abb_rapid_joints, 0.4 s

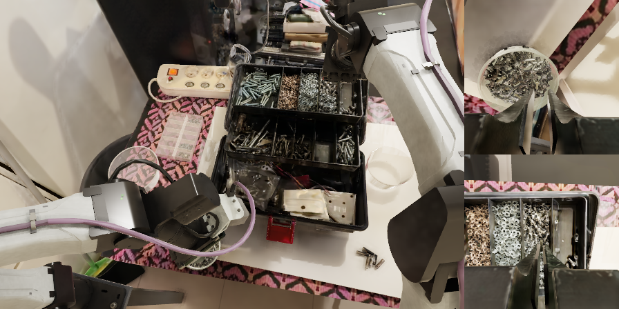R joints 18 126 125 -50 11 14, 526 -164 178, 64 1 -77, 0 -100 -1, 4. L joints -55 86 53 -39 10 -7, 134 60 65, 3 -36 -93, -77 -61 20, 16. Camera 80 -86 646, 43 19 -88, 21 -97 -11
T_ROB_R: MoveAbsJ [18.0,126.2,124.7,-50.3,10.9,14.1], vmax, fine, tool0;
T_ROB_R: g_MoveTo 3.7;
T_ROB_L: MoveAbsJ [-55.2,85.6,53.2,-39.2,10.3,-6.6], vmax, fine, tool0;
T_ROB_L: g_MoveTo 15.9;

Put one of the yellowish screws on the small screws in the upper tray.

T_ROB_R: MoveAbsJ [18.3,129.5,125.5,-50.4,10.8,13.9], vmax, fine, tool0;
T_ROB_R: g_MoveTo 0.0;
T_ROB_L: MoveAbsJ [-55.1,85.7,52.7,-37.3,10.4,-6.5], vmax, fine, tool0;
T_ROB_L: g_MoveTo 15.3;
